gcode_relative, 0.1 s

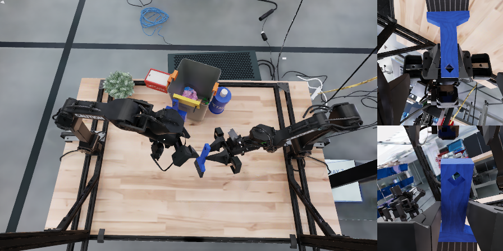R -91 -41 268, -30 95 10, 87 32 -37, 24. L -80 15 339, -6 -68 -73, 87 31 -37, 79. Camera -312 22 1031, 40 0 -92, 2 -100 0

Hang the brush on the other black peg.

T1 G91 G1 X0.0 Y0.0 Z0.0 A0.0 B0.0 C0.0 S0.0
T2 G91 G1 X-0.1 Y-1.4 Z-0.7 A0.0 B0.0 C0.0 S76.8
